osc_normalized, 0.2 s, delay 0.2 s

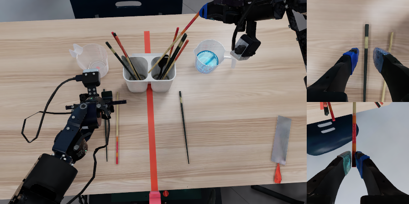R 459 -118 317, 34 68 -64, -31 73 61, 5. L 367 152 40, 48 2 -88, 6 -100 1, 21. Camera 140 7 754, 28 -2 -96, -5 -100 1

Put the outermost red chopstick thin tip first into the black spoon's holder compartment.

[0.021, 0.014, 0.020, -0.050, -0.027, 0.038, 1.00, -0.001, 0.008, -0.008, 0.005, 0.017, 0.006, 0.52]
